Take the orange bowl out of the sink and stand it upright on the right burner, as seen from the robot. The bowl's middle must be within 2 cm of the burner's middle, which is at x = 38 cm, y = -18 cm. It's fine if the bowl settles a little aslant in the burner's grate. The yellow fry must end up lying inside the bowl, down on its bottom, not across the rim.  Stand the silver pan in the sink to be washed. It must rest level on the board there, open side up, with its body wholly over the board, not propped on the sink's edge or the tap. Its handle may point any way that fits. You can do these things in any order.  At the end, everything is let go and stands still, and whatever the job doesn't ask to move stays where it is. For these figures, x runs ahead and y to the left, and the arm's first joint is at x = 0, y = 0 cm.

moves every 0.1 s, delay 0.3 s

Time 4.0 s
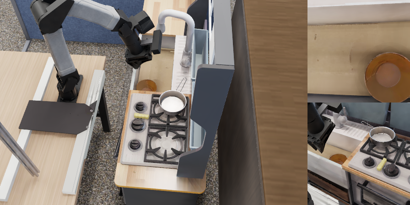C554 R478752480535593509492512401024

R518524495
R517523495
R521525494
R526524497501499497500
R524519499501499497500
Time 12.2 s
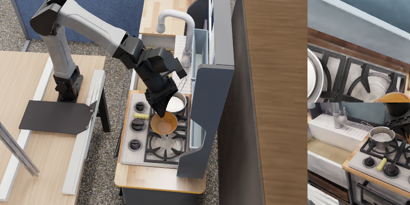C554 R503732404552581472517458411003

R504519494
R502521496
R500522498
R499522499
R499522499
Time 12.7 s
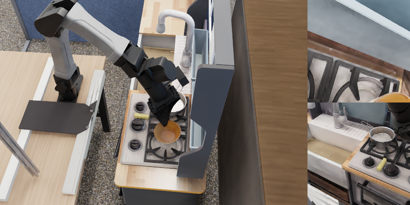C554 R506736400554579470518454413003

R499520499
R498518499
R497515500
R496514500
R496514501
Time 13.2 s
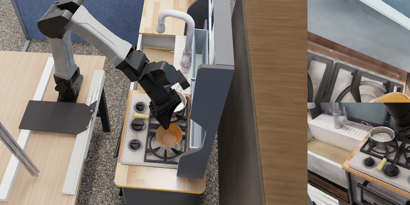C554 R507739399554579470519454413003

R495514501
R495513501501500503498
R497508500
R500502500
hold
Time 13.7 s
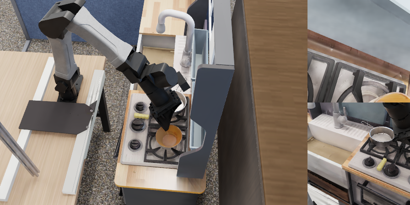C554 R506742399552580471520455413003

hold
hold
hold
R499500501
R498500502
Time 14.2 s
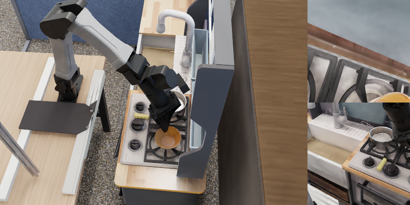C554 R506743399552580471520455413003

R498501502
R498502501
R499502501
R499502501
R498503502
R498503502
R498503502
R498502502
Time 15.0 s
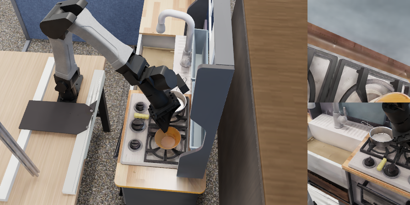C554 R506743399553580470520455413003

R498503502501500501521
R498502502500500501521
R498502502500500501519
R499501501
hold
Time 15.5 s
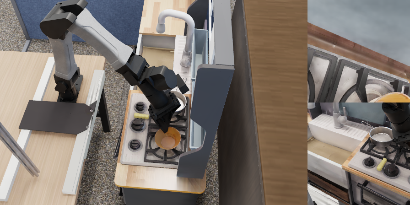C554 R505744399552580470520455413026

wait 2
R494488505
R488476509
R478470517505503502500
R472467522509507503500
R468477525514512506500
R467486527518515508500
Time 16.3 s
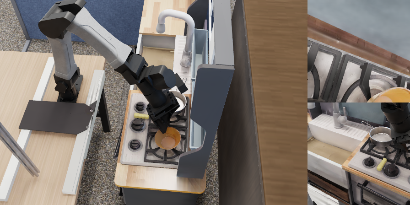C554 R501739402551581471519457412024

R465493528520516509500
R463495530521517510500
R465493529520516509500
R470490525517515507500
R476489522515513505500
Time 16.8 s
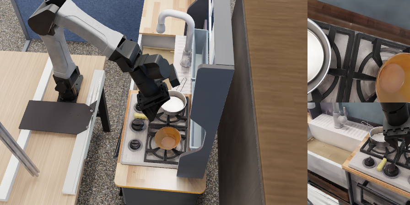C554 R491736409539590479508474404024

R484489514510510502500
R488489511508508501500
R490489509507507500500
R492488508506507500500
R493488507506507499500
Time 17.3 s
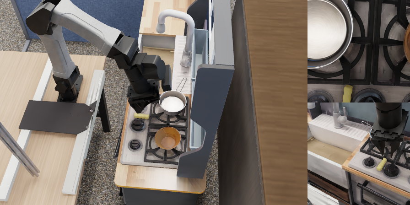C554 R482737417528595490497491401024

R494488507505506499500
R494488506505506499500
R495488506505505499500
R497489504504504499500
R500489502502503498500
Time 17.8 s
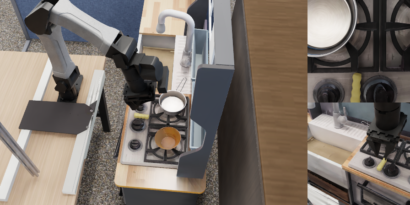C554 R478736420524597495490497400024

R502489500501502497500
R503489499500502497500
R503489499500502496500
R503489499500502496500
R503490499500501497500
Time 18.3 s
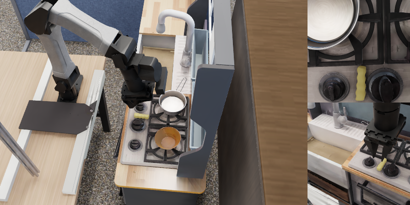C554 R477736421522597498488501401024

R502494499
R501498500
hold
R498502500
hold
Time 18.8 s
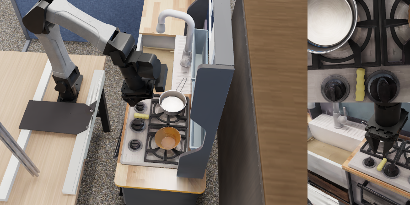C554 R478733420526597497487501401024

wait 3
R512510499500500500500
R525518497500501500500
R535524496
R533519495
R529517496498501496500
R524516496497501496500
